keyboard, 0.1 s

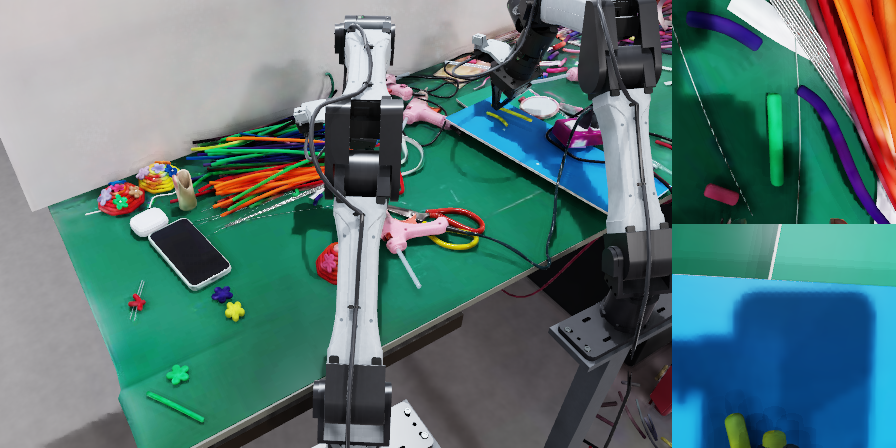R 322 702 1110, -22 95 21, 73 2 68, 4. L 19 672 887, -15 98 10, 4 -9 99, 23. Camera 756, 0 68 73, 100 1 0

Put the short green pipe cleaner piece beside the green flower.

R> a1 f5 w1 x4 L> f1 s1 x1
